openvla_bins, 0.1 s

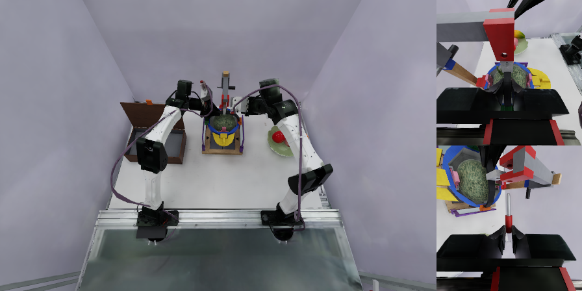R 145 -189 832, -47 -26 84, 3 -96 -27, 15. L -2 -169 903, 98 9 19, 1 89 -46, 18. Camera 973, 2 -50 -87

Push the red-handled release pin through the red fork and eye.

128 128 128 128 128 128 0 128 128 128 128 128 128 0
